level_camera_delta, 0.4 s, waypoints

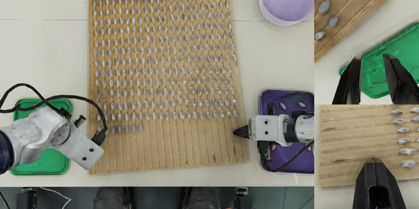R 193 705 94, -73 69 4, 3 -3 100, 0. L -178 679 85, -5 100 2, -61 -1 -79, 24. Camera 721, 1 98 22, 100 -1 0

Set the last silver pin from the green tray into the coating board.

R502509494496501498500 L437500497491544491499
